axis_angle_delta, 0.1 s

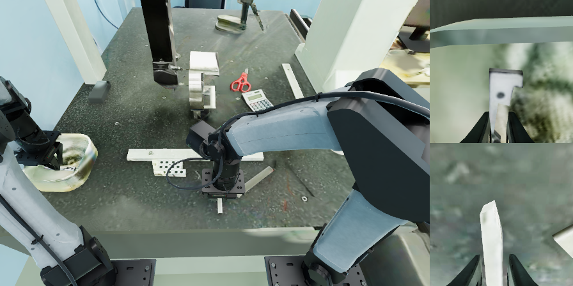R 186 -27 17, -1 6 -100, -1 -100 -6, 21. L 283 436 39, 0 0 -100, 100 -5 0, 15. Camera -84 5 559, 65 -3 -76, -3 -100 2

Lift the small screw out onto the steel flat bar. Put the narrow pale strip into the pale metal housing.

right position: -0.1 -1.4 3.6; rotation: -0.70 0.71 -0.11 0.1; gripper: 2.5
left position: 0.0 -0.2 3.0; rotation: -0.88 0.45 0.14 0.6; gripper: 1.5
